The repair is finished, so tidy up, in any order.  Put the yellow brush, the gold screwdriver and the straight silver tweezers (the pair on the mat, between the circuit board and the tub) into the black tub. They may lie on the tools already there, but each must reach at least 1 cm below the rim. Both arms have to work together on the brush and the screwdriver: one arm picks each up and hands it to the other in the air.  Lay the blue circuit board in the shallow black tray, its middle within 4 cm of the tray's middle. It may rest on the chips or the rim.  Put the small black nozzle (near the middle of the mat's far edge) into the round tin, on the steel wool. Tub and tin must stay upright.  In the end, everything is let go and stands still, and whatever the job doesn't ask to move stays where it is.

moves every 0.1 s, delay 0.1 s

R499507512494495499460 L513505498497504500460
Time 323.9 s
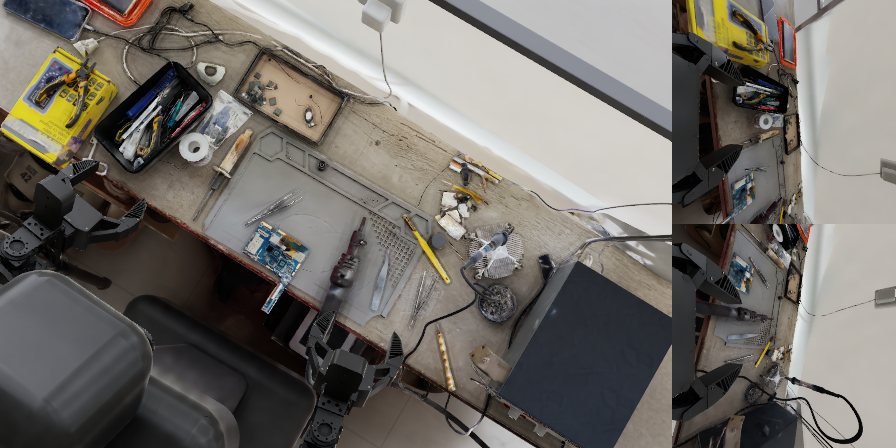C582 R512806261529557577594498465094e461741144 L415810318551558563578500437095e337742215

R499513523488489499460 L526510496495508501460
R501509534488486498460e560537522 L534509497495510500460e490521536
R502509534488486498460e563535529 L534508497495510500460e491521539
R503510533488486498469 L533510497495509501466
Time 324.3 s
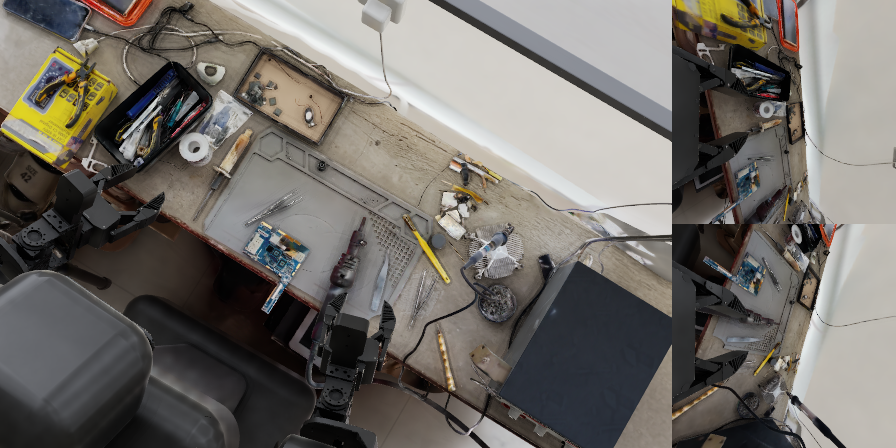C582 R512812267521568570597494477059e472749148 L423813316556562555572496431062e336747221

R503510532488487498478 L534510496495508500477
R506512530488487498489 L534510496495508499487
R507512530488486498500 L533511496495508500495e510520531
R510513527487486498500 L533511497496507500500e511519531
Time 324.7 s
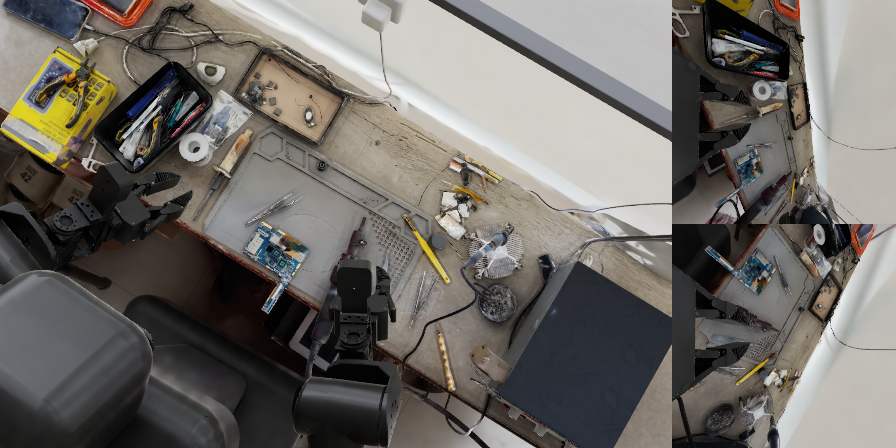C582 R513819280509582557599489500029e497761168 L437819314562567542563490423030e339756234

R511512526486486498500 L533511498497507500500
R515512525486487498500 L533512496497506500500
R517512525487487498500 L533511496497505500500
R520513521486487498500 L533512496497505500500
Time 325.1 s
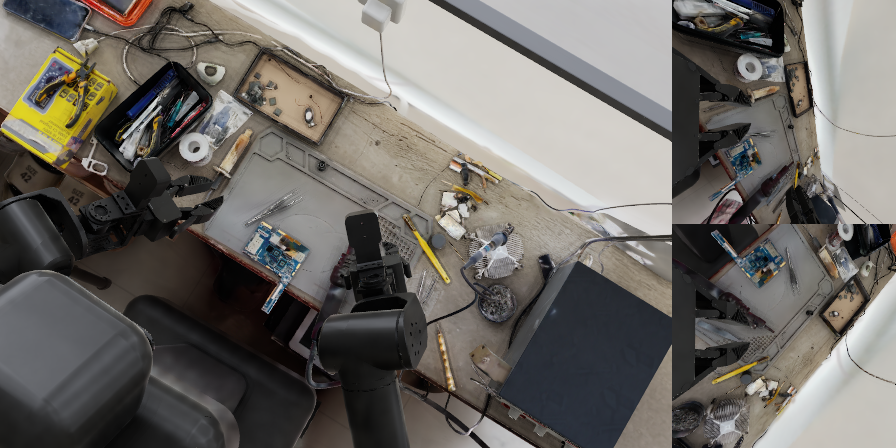C582 R516823288501590543598490519028e515761187 L448823313564569534556487418029e344762243

R522513519486487497500 L533512496497505500500
R524512517487488497500 L530511497498504500500
R521510514489490498500 L526509497e515508518
R520508510491492498500 L521508497499502500500e511506517
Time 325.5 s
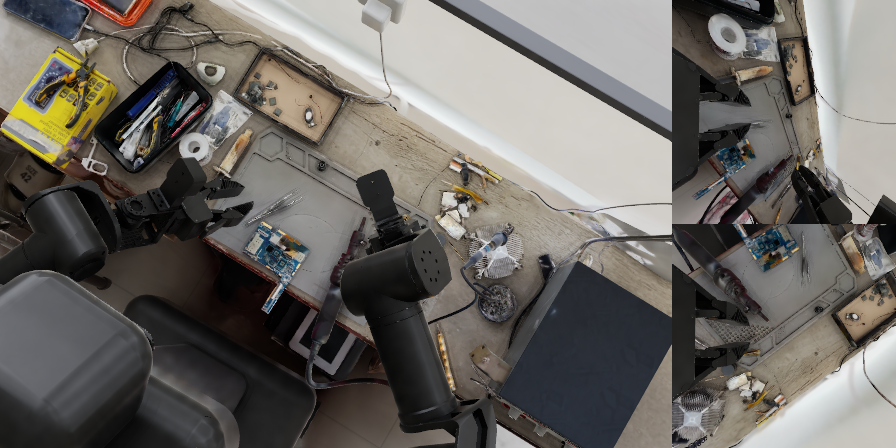C582 R523829296496597524592494539028e530752208 L461828311566570527552484416029e353768249

R512504506495495498500 L512504499
R510503504496496498500 L510503500
R508504504496496500500 L510504498
R510504506496496499500 L510504498
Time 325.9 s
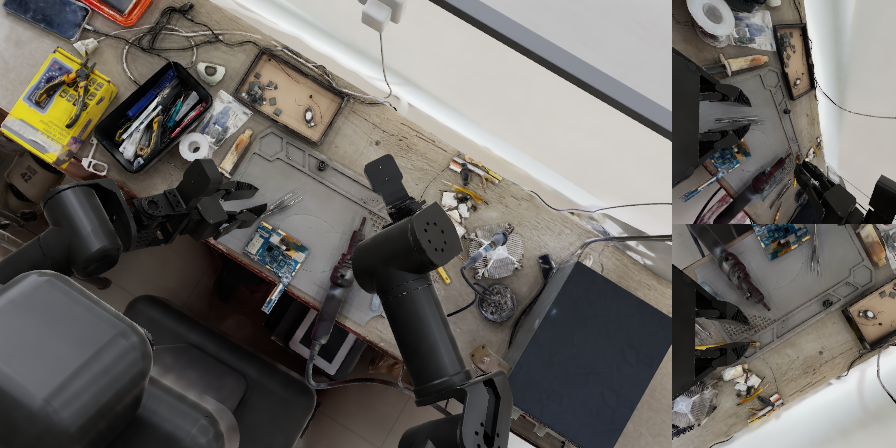C582 R529832299496599514588497548028e534746217 L467830310567570525550483415029e356769254

R508503505496497499500 L509503499500501500500e503501512
R505503504497497500500 L508503500e501501514
R506503504497497499500 L507502501
R507503504497497499500 L508502499
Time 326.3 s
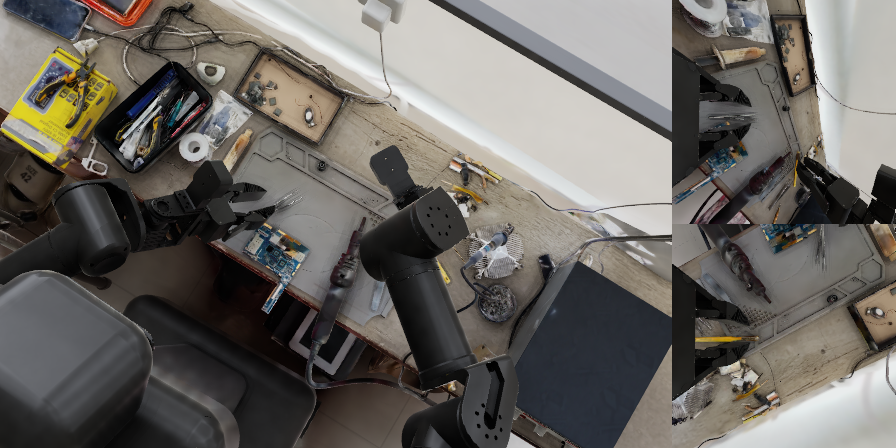C582 R532833300496600509586499551028e534743222 L470832310567570525550483415029e358770257

R505502505498497500500 L507502499499501500500
R504501502 L504501500
hold
hold
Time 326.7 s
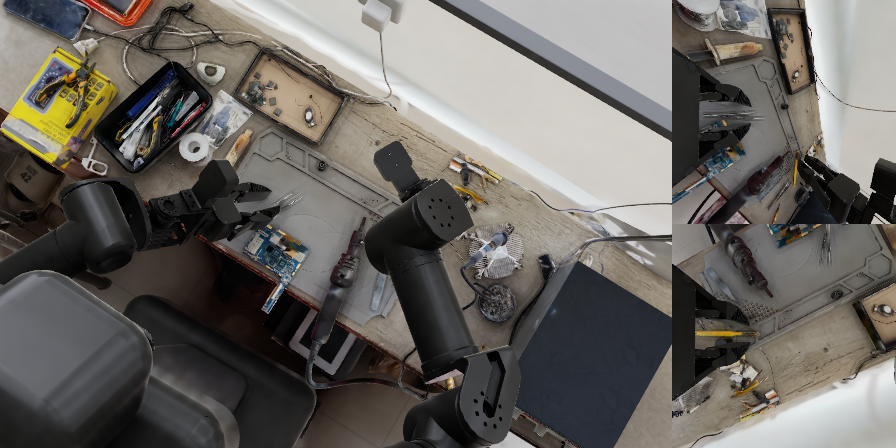C582 R534834301496600506584500554028e535742225 L472832310567570524549483415029e359770258

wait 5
R499504501 L502504500
R499507501 L504507500
R499509500 L504507500
R500509498 L503506501
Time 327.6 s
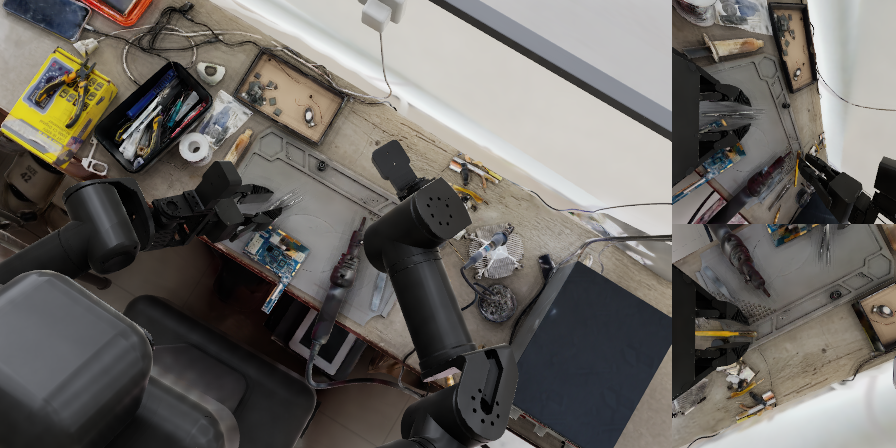C582 R533835302496600506584500554028e534742226 L473834310567571523549482415029e360771258

R499509499 L503507501e499500509
R499509499 L503507501e498500510
R499508499 L502506502
R501504499 L501503501
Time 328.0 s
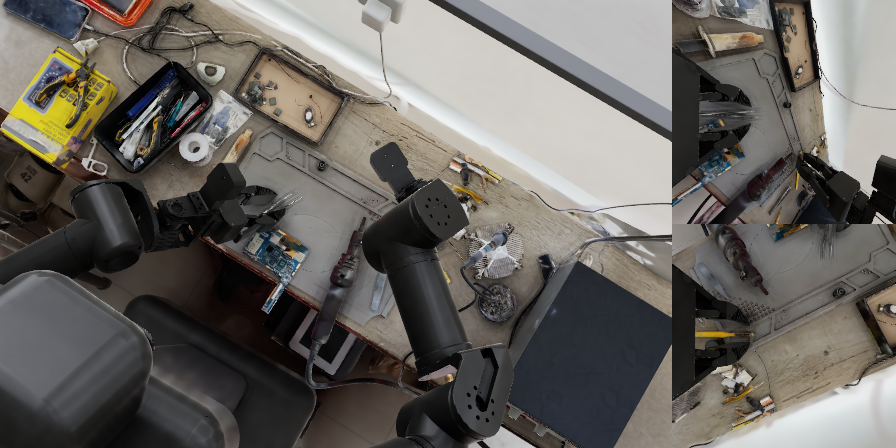C582 R533838302496600506584500554028e533743226 L474837310567571523549482415029e361771260

hold
hold
hold
R500501500500500500478 L500499501500500500471
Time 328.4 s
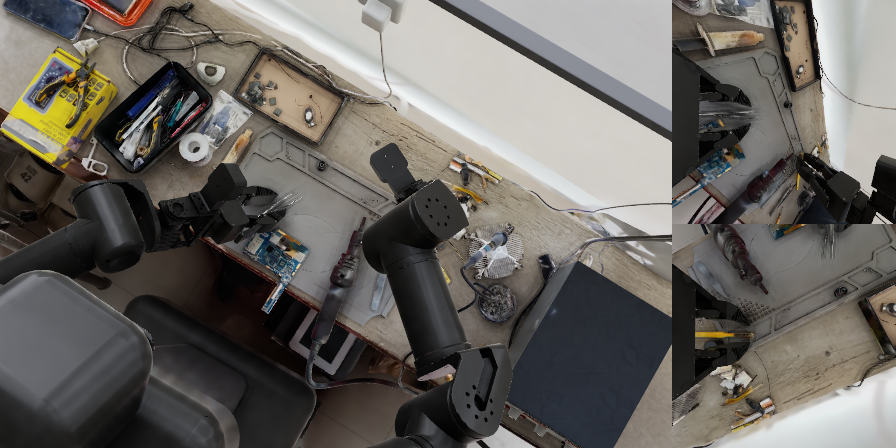C582 R533839302496600506584500554028e532744226 L474837310567571523549482414029e361771260

R500501500500500500478 L500499501500500500471
R500500500500500500484 L500500501500500500479
L500500501500500500494
L500500500500500500494
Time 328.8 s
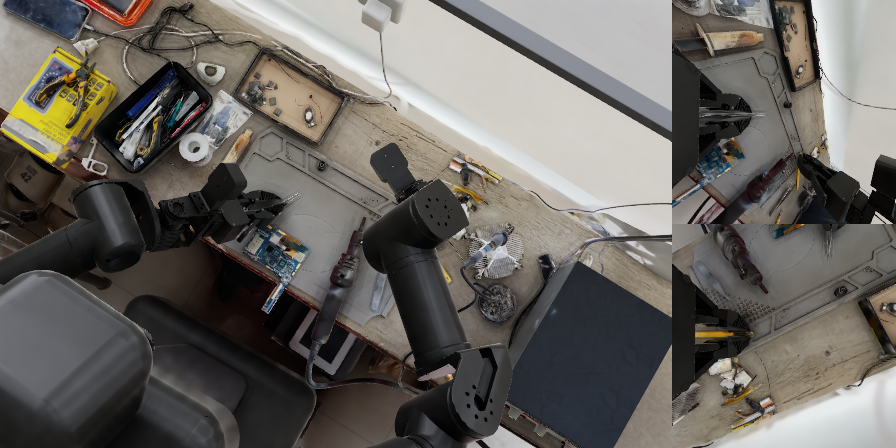C582 R533839302496600506584500554010e532744226 L474837310567571523549482414007e361771261

L500500500500500500494
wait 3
R494488502499506501490 L497487500
R488477504498513502490 L493474499
R479474514500514506504 L487471506501497499494
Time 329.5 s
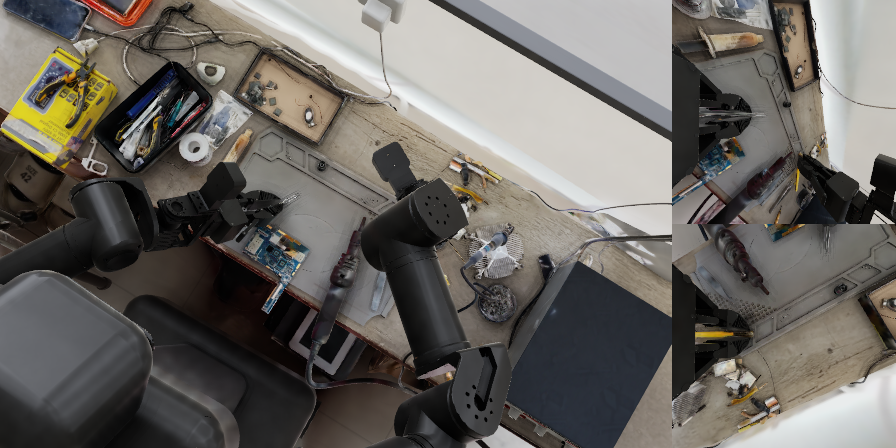C582 R532836301496600504588502548010e532744227 L474834309567571523549482414007e360770260

R477476519501514508500 L483476510500494499494
R477482520502514508500 L478484515499493500494
R475487521503514509500 L476488519500492500494e486495497
R474490520502514510500 L474491522500491500494e486495497
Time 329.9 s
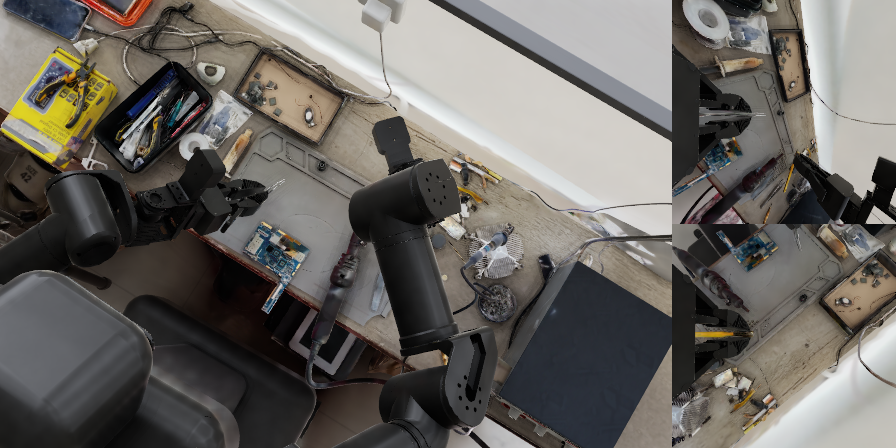C582 R523828308487599508595510530010e527745233 L467825314566570528555481418007e356769258

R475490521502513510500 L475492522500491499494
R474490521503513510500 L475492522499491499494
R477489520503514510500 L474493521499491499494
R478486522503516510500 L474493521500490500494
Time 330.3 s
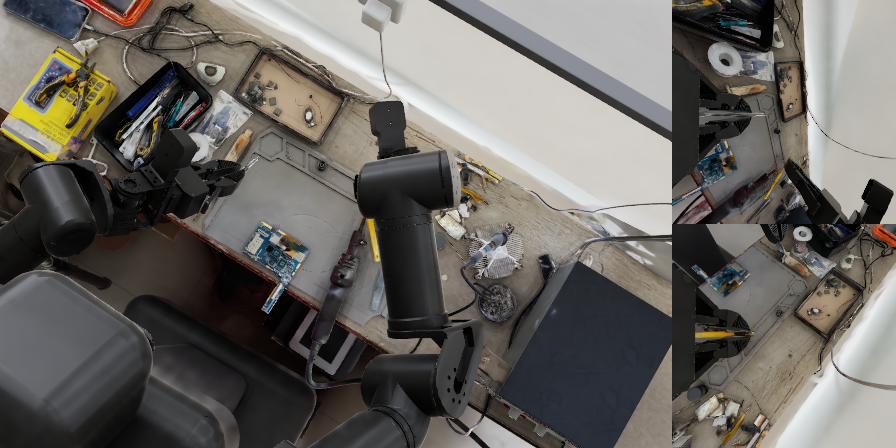C582 R512825316475596514596523513008e522747237 L457822323563570535564480426007e352768256

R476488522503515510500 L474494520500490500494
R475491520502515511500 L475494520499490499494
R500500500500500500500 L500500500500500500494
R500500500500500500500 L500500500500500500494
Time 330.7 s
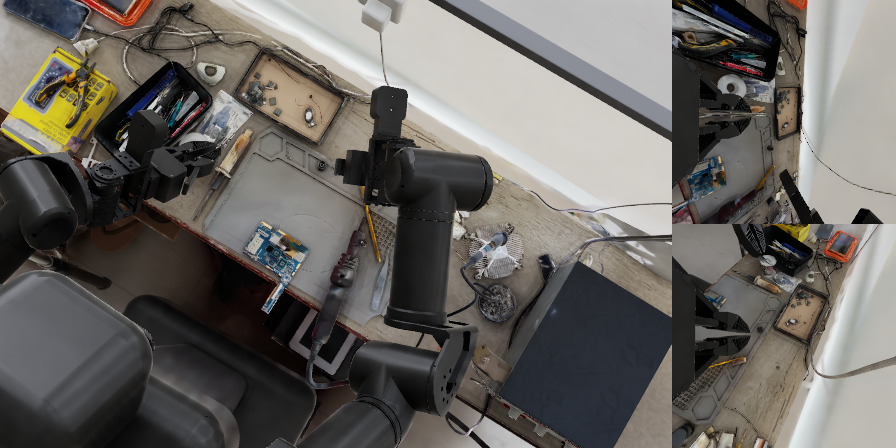C582 R503820324468592523594534496004e519748240 L449819330558569542572479434007e350767252

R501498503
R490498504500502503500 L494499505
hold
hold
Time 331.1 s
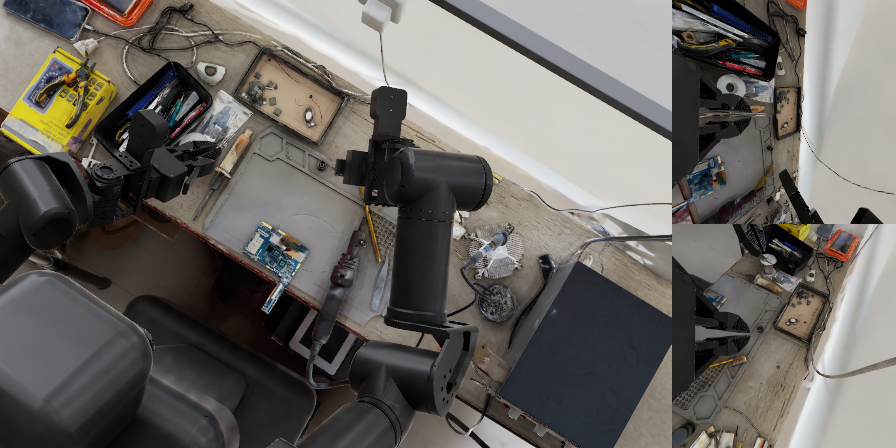C582 R503821323468592523594534496004e519748240 L449819330559569542572479434007e350767252

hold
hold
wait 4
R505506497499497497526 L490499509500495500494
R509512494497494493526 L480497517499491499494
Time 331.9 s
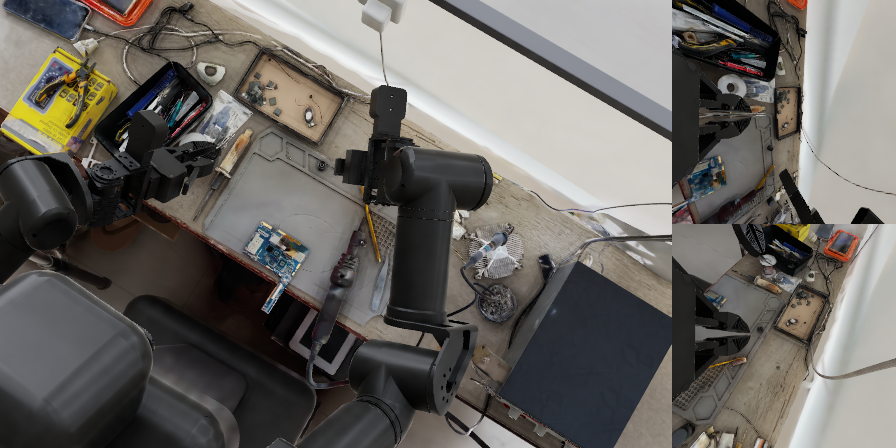C582 R503821324468592522594534497006e519747241 L448819331558569543573479435007e350767252

R513516492495493491520 L475496521499489499494
R512515492495493491508e509485509 L474496522499489500494
R512513492495493491500e508484509 L475497521499489499494e495498499
R515513492495494490500 L475496521499489499494e492497501
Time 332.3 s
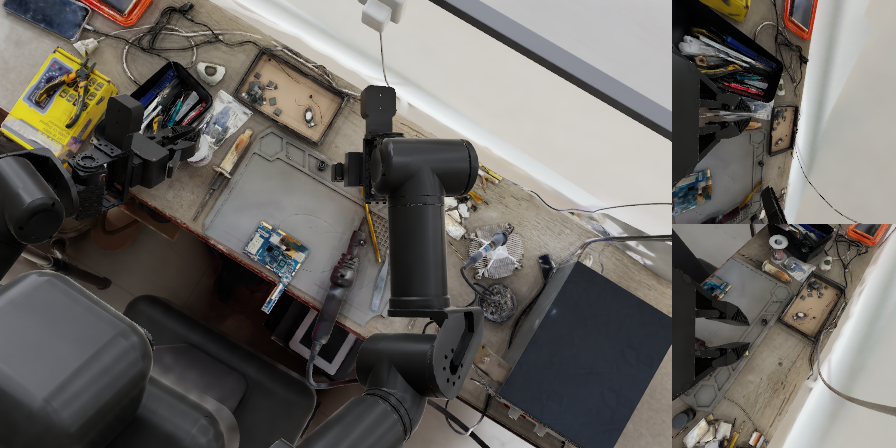C582 R506826321476596514597523504029e521743244 L439818338552569550582477447007e351767248

R511512494496493491500 L473499520499489500494
R507511494496493492500 L473500520500490500494
R504506497497496495500 L484501512500494500494
R504506497497496495500e502488509 L488508509500495500494e490496505
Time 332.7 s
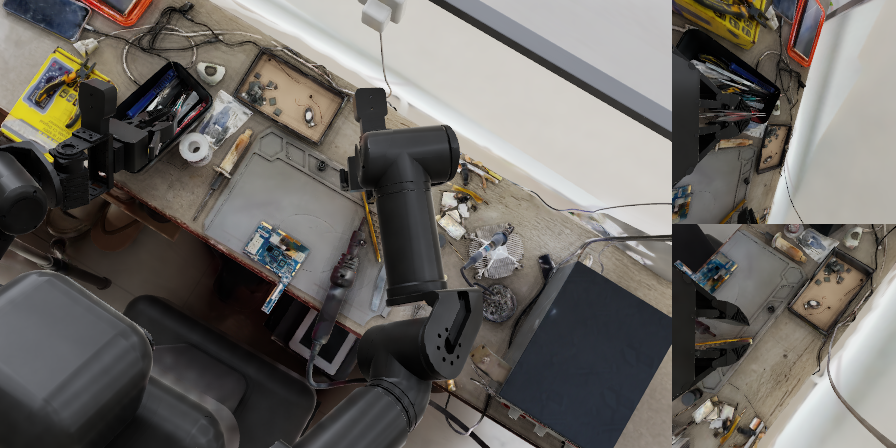C582 R510830319487599507599512512029e521739248 L429817346545570556588476459007e350766248

R506506497497495494500e502487510 L489512508499496499494e488496507
R511506496497496493500 L487516507499497500494
R505504497498498497500 L494508504
R501504498499498498500 L496508502
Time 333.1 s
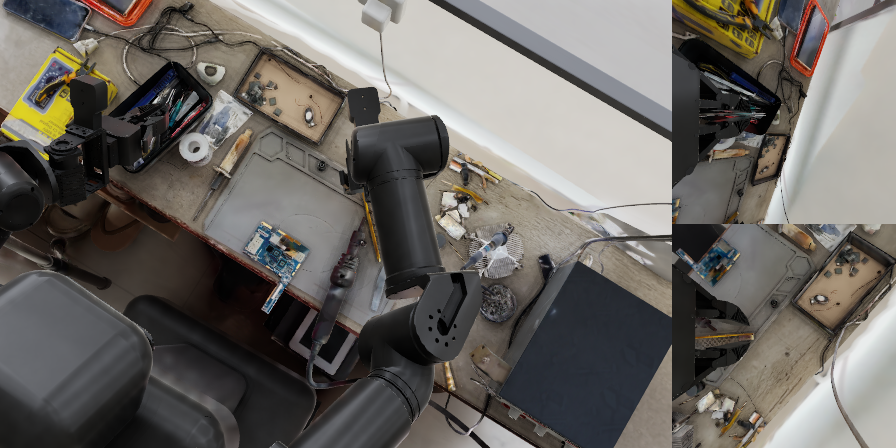C582 R512832318493600503598506516029e520736251 L425821349543570558590475464007e347765249

R504504498499498497500 L498509502
R502503498499498497500e501491506 L498511501e492497506
R502502499499498498500e502489507 L499509500e492497507
R509502499499498496500 L499509500500499501494
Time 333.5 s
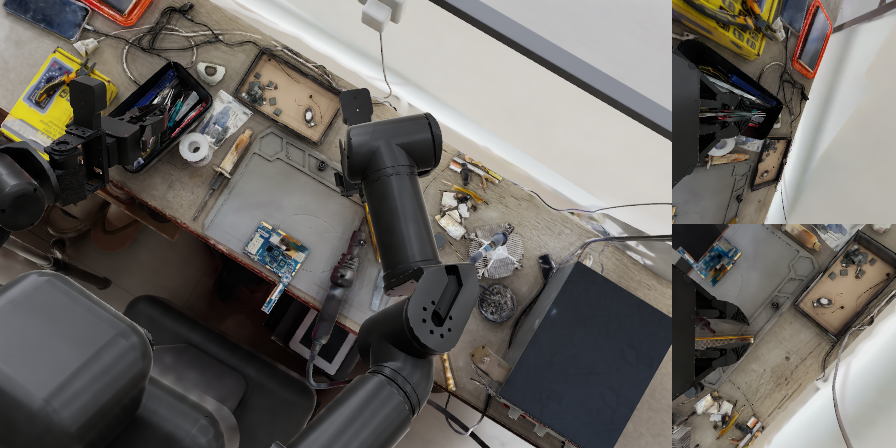C582 R511833317494600502598505519029e520735252 L424824350543569558590475464007e346765250

R506503497498498497500 L500509500
R502503498499498498500 L500508500e496499504
R501502499 L501504502e495498506
R502502499e501495503 L501502501
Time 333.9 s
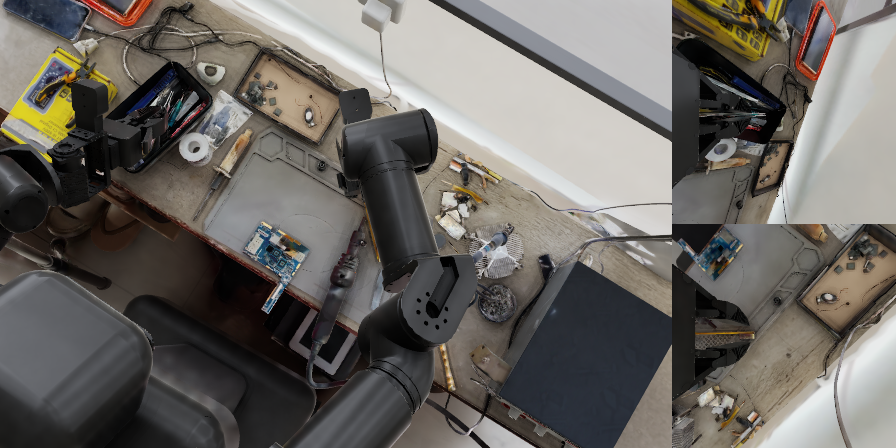C582 R513834317498600500598502521029e520733254 L423827350541570558591475466007e345764251

R502502499e501495503
R506500499
R505500499
R503501499
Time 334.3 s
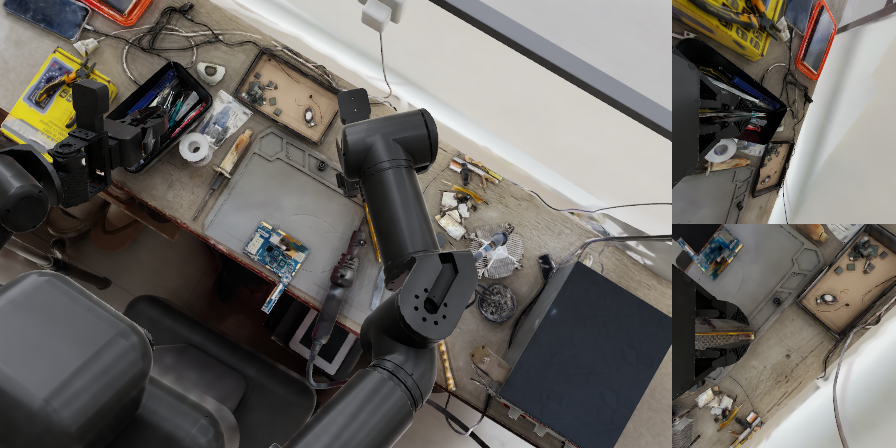C582 R513834317499600500598501522029e520732255 L423827350541570558591475465007e345764252

hold
hold
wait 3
R500504500 L500500500500500500520
R500507500 L500500500500500500520
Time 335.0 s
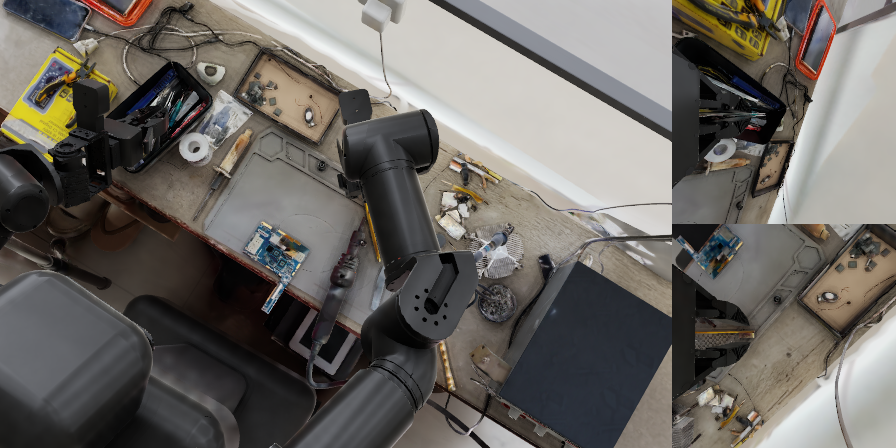C582 R513834317499600500598501521029e520732254 L423827350541570558591475465007e345764252

R499509500 L500500500500500500517
R497508501 L500500500500500500507
R497508501
R498508501
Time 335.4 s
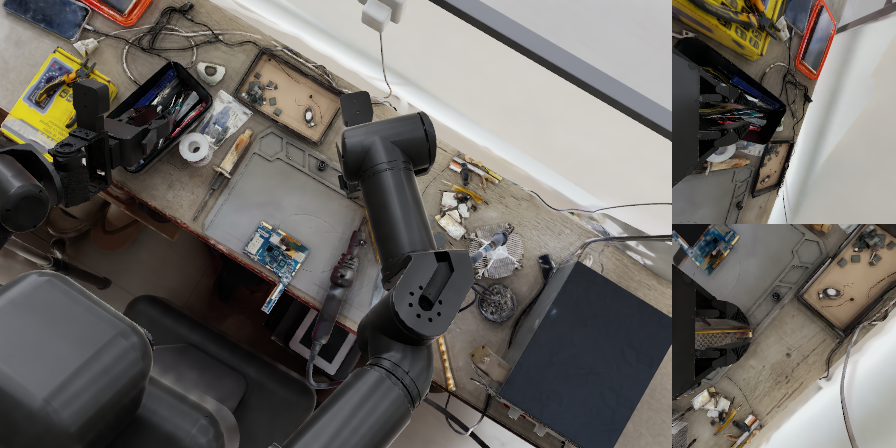C582 R514837317499600500598501521029e519733255 L423827350541570559591475465025e345764252

R498507500
R498503500e498496504 Le496498503
R498501500e499496503 Le496498503
hold
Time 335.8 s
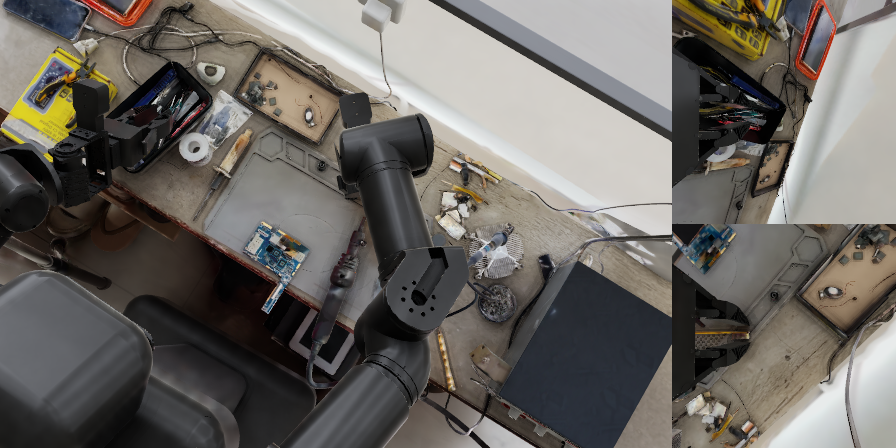C582 R513839317498600500598502521029e518732256 L423827350541570559591475465025e344764252

hold
hold
hold
hold
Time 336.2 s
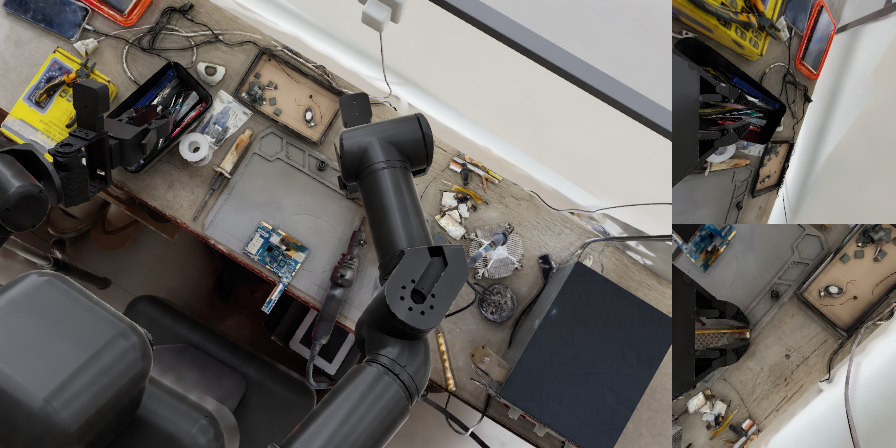C582 R513839317499600500598501521029e518732256 L423827350541570559591476465025e344764253

hold
hold
hold
R500500500500500500470 L500500500500500500505
R500500500500500500470 L500500500500500500505
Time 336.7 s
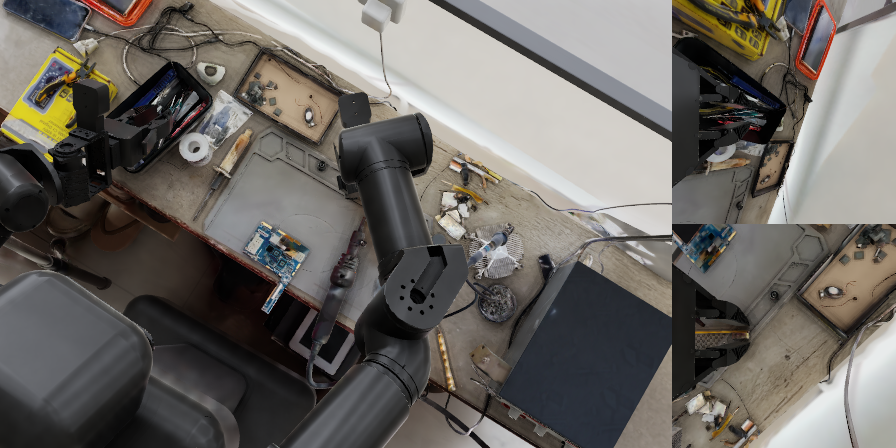C582 R513839317499600500598501521025e518732256 L424827350541570559590475465025e344764253

R499500500500500500479
R499501500500500500486
R499501500500500500486
R499501499500500500486
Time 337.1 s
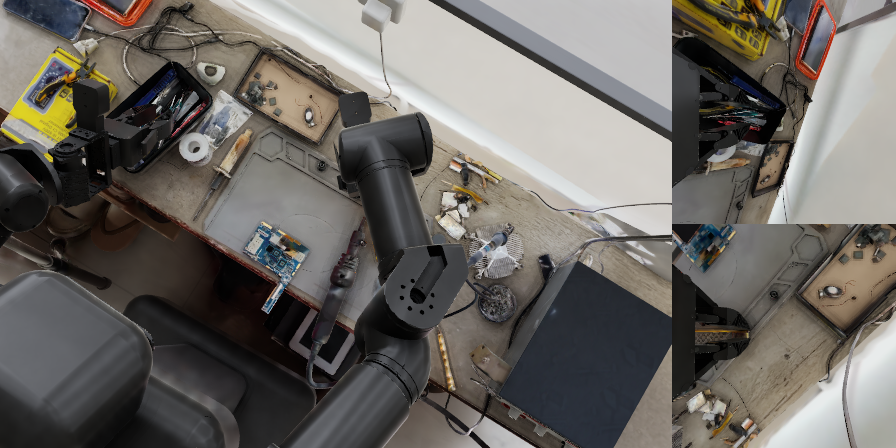C582 R513839318499600500598501521014e518732256 L424827350541570558590475465029e344764253

hold
L500487497
L501475494
R508491497500503498490 L506471488502502500500
R516482495500507495490 L510475483502504500500
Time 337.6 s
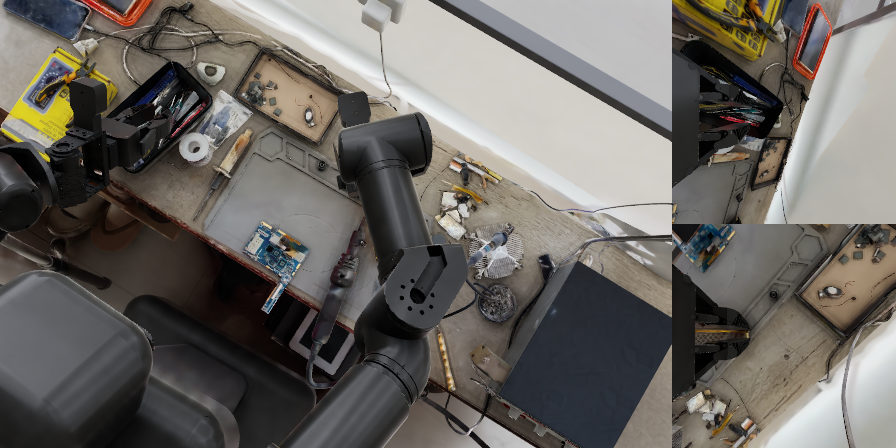C582 R513839317500600500598500521014e518732256 L424821348542569559590475465029e343763252

R520475499500511494490 L515485477502506501500
R514474502500514496490 L518491474503507502500
R501478505500516498490 L521496471503508502500
R491482508499517499490e492496509 L522496472504508501500
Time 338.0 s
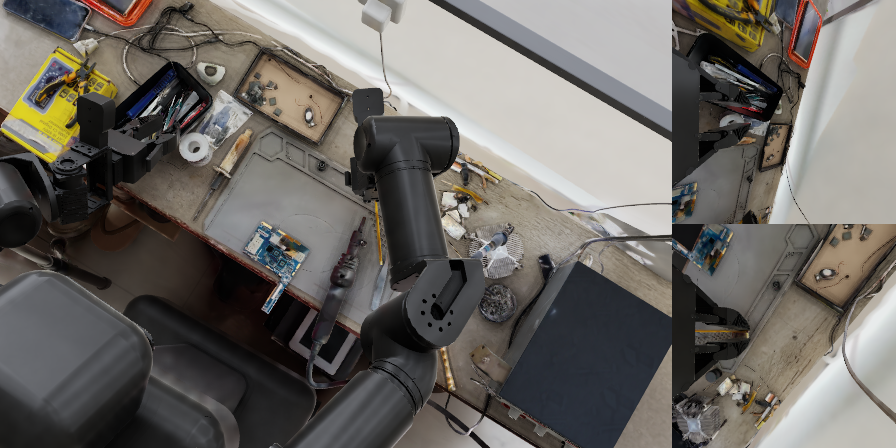C582 R519830316507600499600493505014e520732255 L430815340545568558588479457029e341762250

R479487510498517501490e486495514 L521497472504508501500
R484488512497517499490 L522497470503508501500
R480490511497517501490 L522496471502508501500
R476491510498517502490 L521496472502507501500
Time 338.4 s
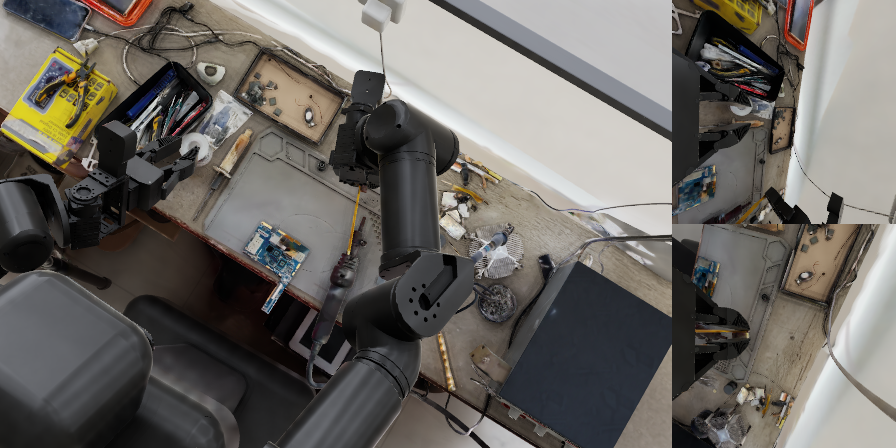C582 R511825319506600494598493481014e515732258 L439814329550566557583483447029e339761248

R476493508498517501490 L520497472503507501500
R474494506497517501490 L521497471503507501500
R472494505497517502490 L521497471502506501500
R472495505498516502490e500509494 L522496472502506500500
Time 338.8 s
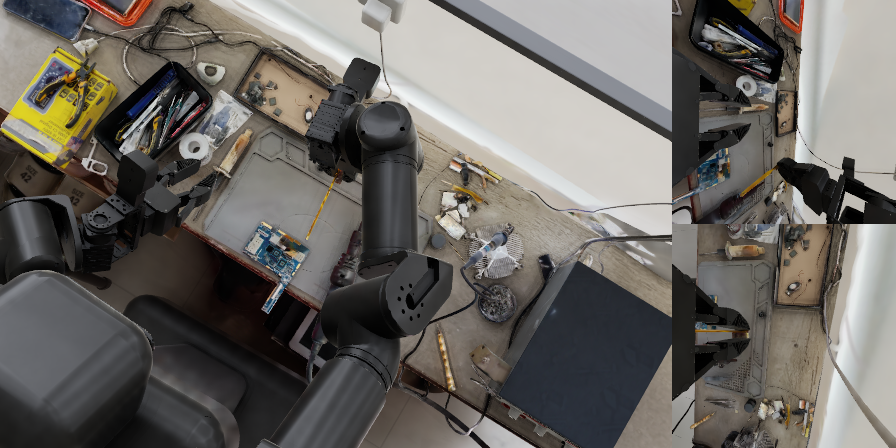C582 R501822322503599488590493457014e509736259 L447812319554564555578487439029e339761248

R474496504499515502490e504506493 L521495475502505500500
R484497501498511499490 L517496479502504500500
R487498500498509499490 L514496483502504500500
R491498501499505500490 L508498490
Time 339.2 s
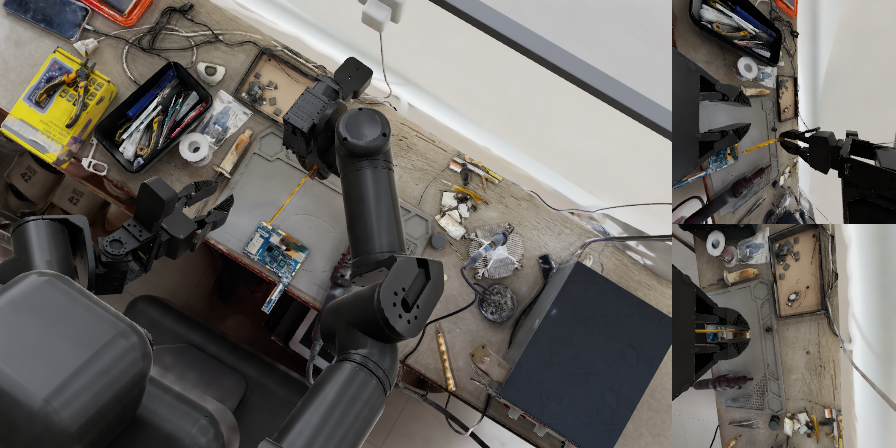C582 R491821323498599485580493440014e509739257 L454811310557563553574490433029e341762247

R490497502500504501490e505497500 L507498492e505502495
R493497502500506500490e508495500 L507498493501502500500e505502495
R497498501500504498490 L507499490
R497498501500503499490 L505499492
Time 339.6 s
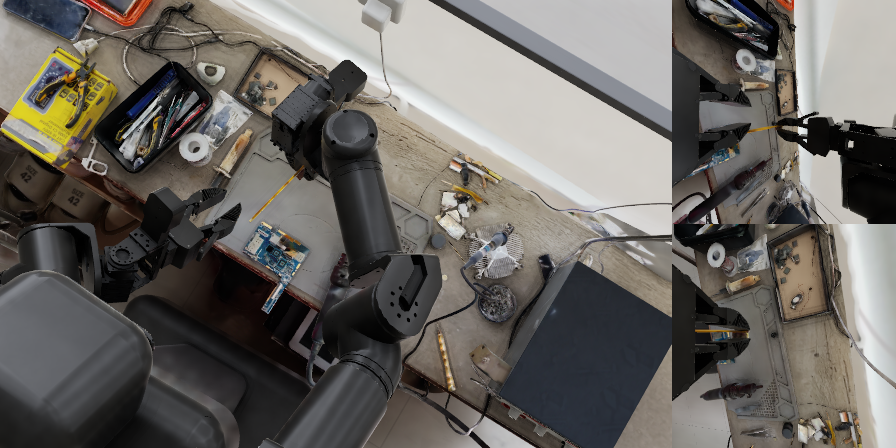C582 R487821323495599484575493434014e509739256 L457810307558562553572491431029e342762246

R496498501500504500490 L505499493500501501500
R495498501500504500490e506493502 L505499493501502501500
R495498501499504500490e507490504 L505498494
R502497502500502498490 L504499495
